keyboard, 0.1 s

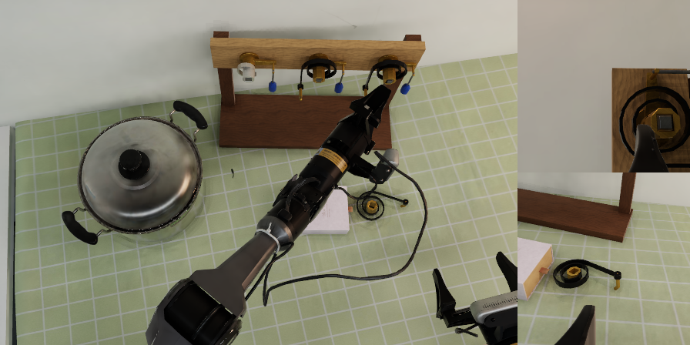R 347 834 131, -20 34 92, 97 -8 24, 100. L 203 762 401, 61 1 79, -1 100 0, 41. Camera 987, 0 94 34, 100 0 0

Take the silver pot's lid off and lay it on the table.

L> w1
